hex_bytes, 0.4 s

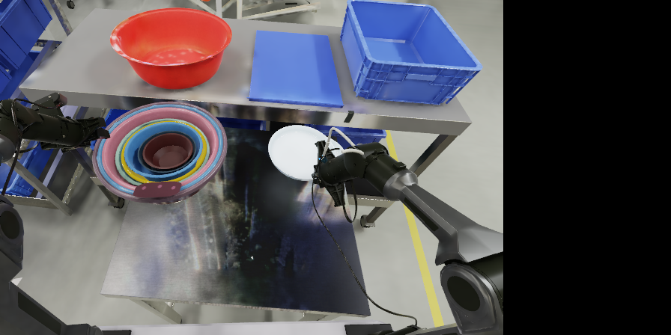R 204 575 399, -13 90 41, -27 -43 86, 2. L -392 527 475, 18 81 56, -92 34 -20, 47. Camera 701, 4 80 60, 100 -4 0

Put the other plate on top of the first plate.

61B88BA178187319DFFFF80080080080080080071C
